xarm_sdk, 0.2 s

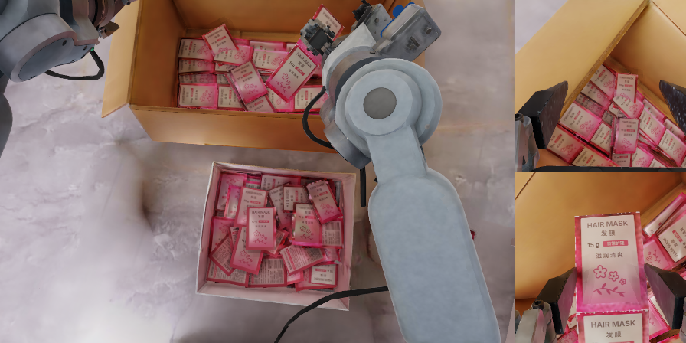R 603 -84 199, 68 10 -73, -44 -74 -51, 59. L 613 214 280, 54 4 -84, 53 -79 31, 75. Camera 302 1 713, 14 4 -99, 1 -100 -4
right.set_servo_cartesian([603.1, -83.6, 199.3, -145.3, -27.2, -48.3])
right.set_gripper_position(491)
left.set_servo_cartesian([613.2, 214.3, 279.8, 159.9, -26.5, 43.3])
left.set_gripper_position(632)

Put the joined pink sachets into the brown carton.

right.set_servo_cartesian([604.9, -69.8, 145.4, -151.0, -24.2, -45.9])
right.set_gripper_position(406)
left.set_servo_cartesian([613.2, 214.2, 279.7, 159.9, -26.4, 43.3])
left.set_gripper_position(640)
